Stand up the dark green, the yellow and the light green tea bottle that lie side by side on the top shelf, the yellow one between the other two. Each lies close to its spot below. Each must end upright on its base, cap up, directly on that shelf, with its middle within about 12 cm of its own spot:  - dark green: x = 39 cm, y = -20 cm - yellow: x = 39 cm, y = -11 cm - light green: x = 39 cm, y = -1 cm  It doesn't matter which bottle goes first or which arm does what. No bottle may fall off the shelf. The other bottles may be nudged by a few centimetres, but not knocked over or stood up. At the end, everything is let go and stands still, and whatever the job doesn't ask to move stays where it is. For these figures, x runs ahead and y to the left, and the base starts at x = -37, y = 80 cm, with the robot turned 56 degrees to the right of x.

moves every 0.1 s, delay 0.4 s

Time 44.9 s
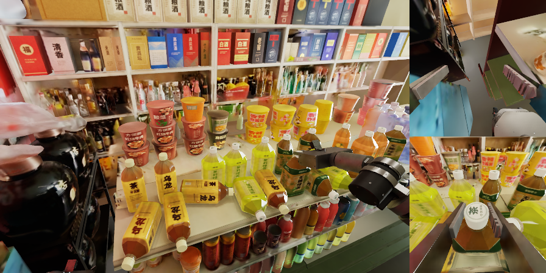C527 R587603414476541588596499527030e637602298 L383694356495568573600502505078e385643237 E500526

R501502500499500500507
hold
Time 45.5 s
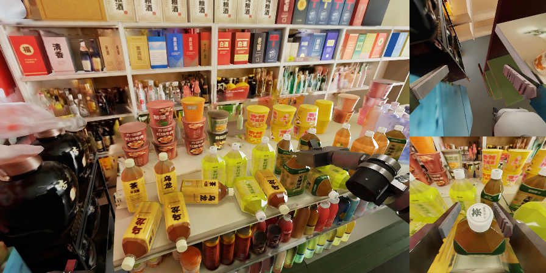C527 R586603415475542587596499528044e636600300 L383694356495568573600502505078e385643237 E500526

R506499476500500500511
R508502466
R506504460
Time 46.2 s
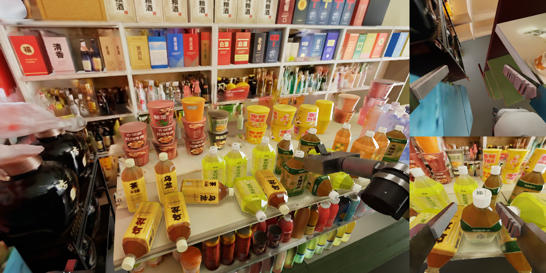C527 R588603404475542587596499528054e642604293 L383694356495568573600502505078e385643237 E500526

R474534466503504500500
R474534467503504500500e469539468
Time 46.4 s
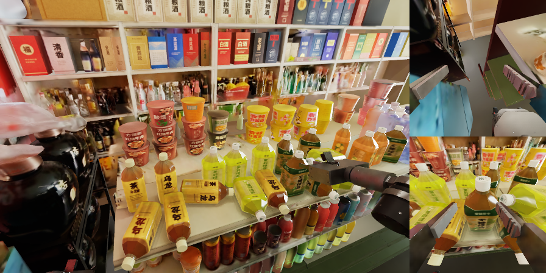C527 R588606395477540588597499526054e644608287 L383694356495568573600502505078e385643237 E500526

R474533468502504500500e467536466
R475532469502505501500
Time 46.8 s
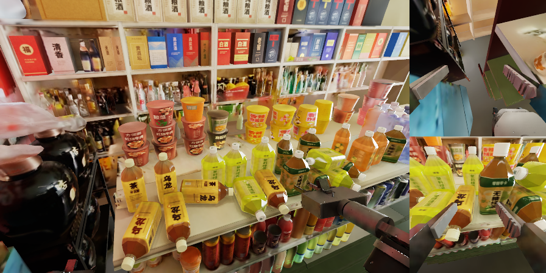C527 R580619380483536592598498519054e638623275 L383694356495568573600502505078e385643237 E500526

R491510489
R497503497
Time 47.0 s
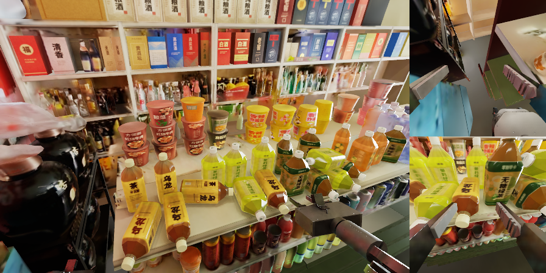C527 R575626373486534593599498515054e631631267 L383694356495568573600502505078e385643237 E500526

hold
hold
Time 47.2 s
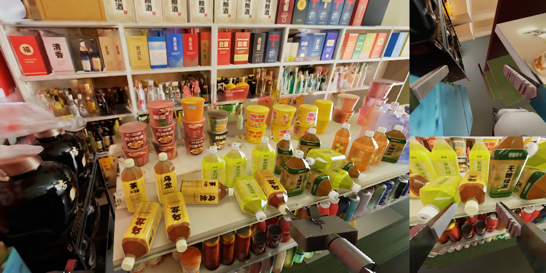C527 R571631367489532594599498512054e627634261 L383694356495568573600502505078e385643237 E500526

hold
R499503506
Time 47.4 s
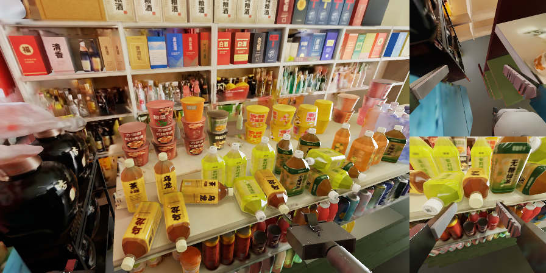C527 R569633365489532594599498512054e626636258 L383694356495568573600502505078e385643237 E500526

R499506511
R498508514500500500494
R497510517500500500494
R497510518500500500494
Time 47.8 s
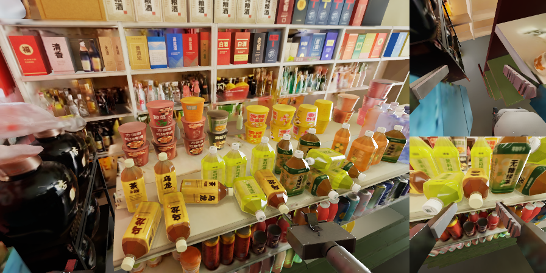C527 R569633366489532594599498512054e626636259 L383694356495568573600502505078e385643237 E500526

R497510518500500500495
R498508516500500500495
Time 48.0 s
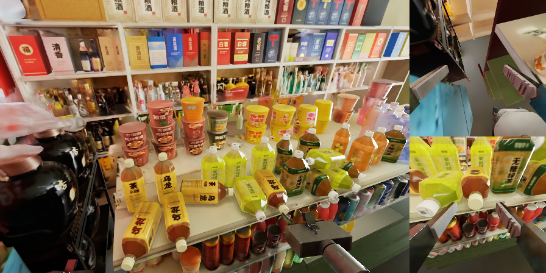C527 R569635369489532594599498512053e625635260 L383694356495568573600502505078e385643237 E500526

R498506513
R499503507500500500460
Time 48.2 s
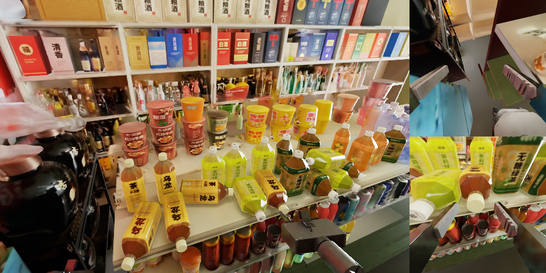C527 R568637372489532594599498512048e624635262 L383694356495568573600502505078e385643237 E500526

R499500503500500500460
R499500501500500500471
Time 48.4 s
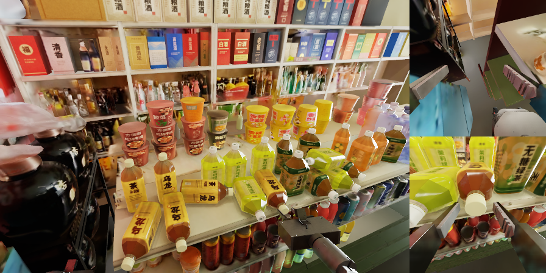C527 R568639376489532594599498512045e623635264 L383694356495568573600502505078e385643237 E500526

R500500500500500500471
R500500500500500500471
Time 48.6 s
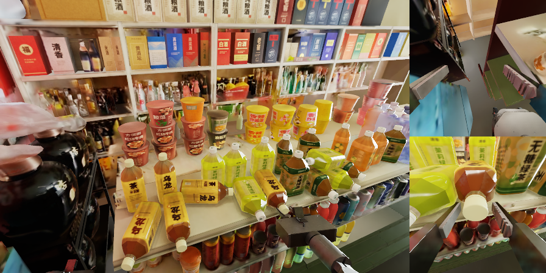C527 R567640378489532594599498512037e622635265 L383694356495568573600502505078e385643237 E500526

hold
R500489502
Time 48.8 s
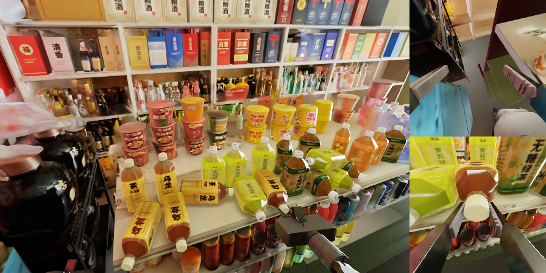C527 R567641379489532594599498512030e622635266 L383694356495568573600502505078e385643237 E500526

R500478503
R500468505
R499462506
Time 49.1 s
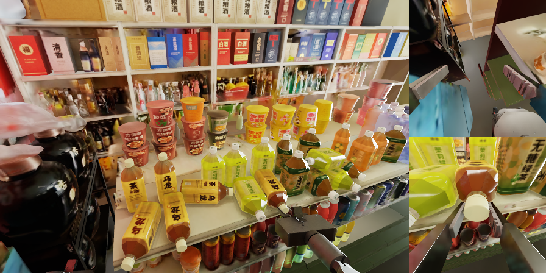C527 R567641379489532594599498512030e622635266 L383694356495568573600502505078e385643237 E500526

R499458509
R498456511
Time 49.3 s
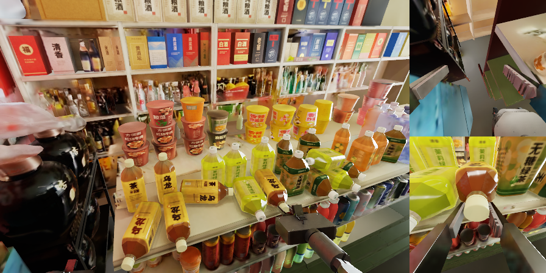C527 R567638379489533594599499512030e622634268 L383694356495568573600502505078e385643237 E500526

R498457516
R498460520
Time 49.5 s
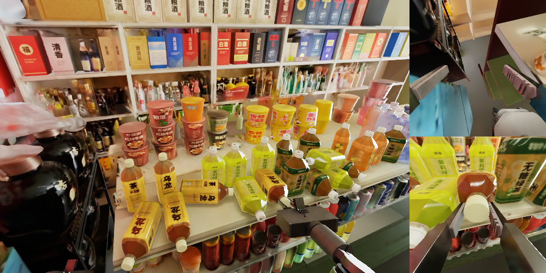C527 R567631380490533594599498512030e621633272 L383694356495568573600502505078e385643237 E500526

R497465524
R497469527
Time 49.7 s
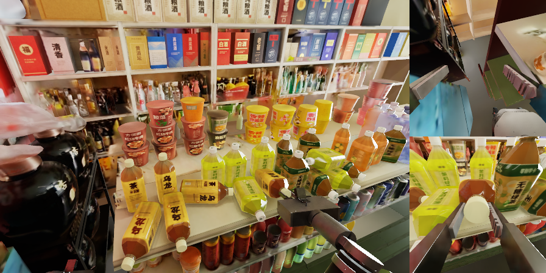C527 R567622382490533594599498512030e620630278 L383694356495568573600502505078e385643237 E500526

R497473527
R497477527
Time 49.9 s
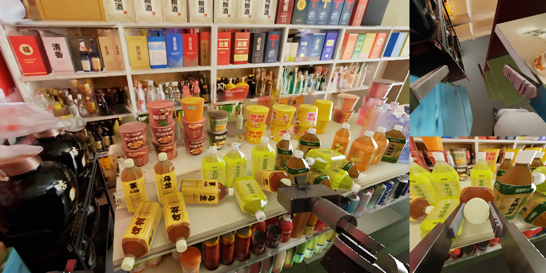C527 R566613386490533594599498512030e618626285 L383694356495568573600502505078e385643237 E500526

R497482523e490487515
R498485518e490490511
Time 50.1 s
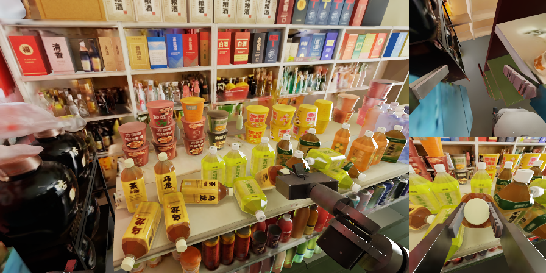C527 R566606392490533594599498512030e616622291 L383694356495568573600502505078e385643237 E500526

R498491509
R499496502
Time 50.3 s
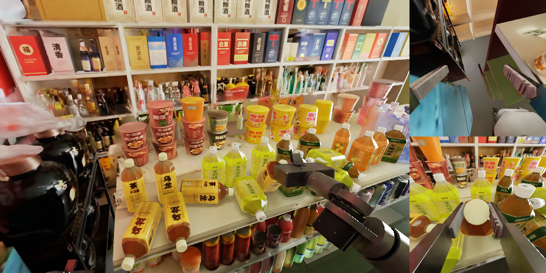C527 R565601398490533594599499511030e614617296 L383694356495568573600502505078e385643237 E500526

hold
hold
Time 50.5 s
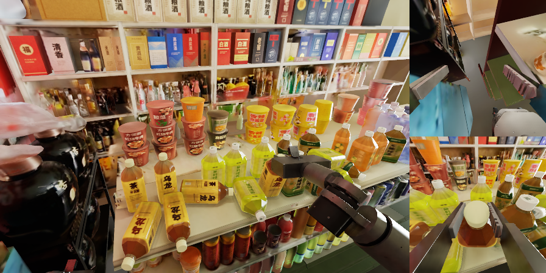C527 R564598402490533594599499511030e612615299 L383694356495568573600502505078e385643237 E500526

hold
R499500503499500500490
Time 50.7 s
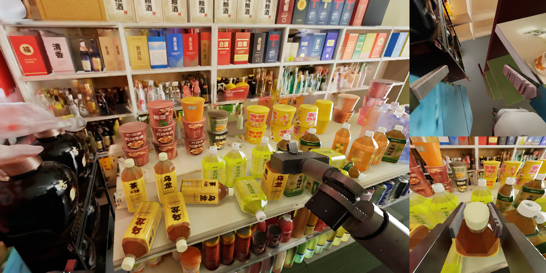C527 R564597404490533594599499511030e611613301 L383694356495568573600502505078e385643237 E500526

R499502507496500500490
R499504509494500499490
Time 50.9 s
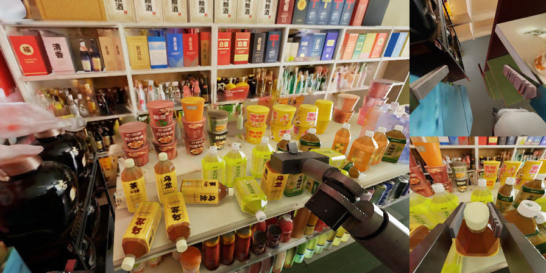C527 R564597404490533594599499512030e611613301 L383694356495568573600502505078e385643237 E500526

R499505510494500499490
R498504509495500500490
R498504508496500500490
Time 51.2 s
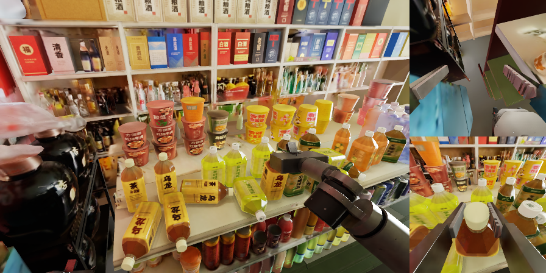C527 R564597405490535593599499512030e611612302 L383694356495568573600502505078e385643237 E500526

R499504505e490499502
R500503503498500500490e491503500
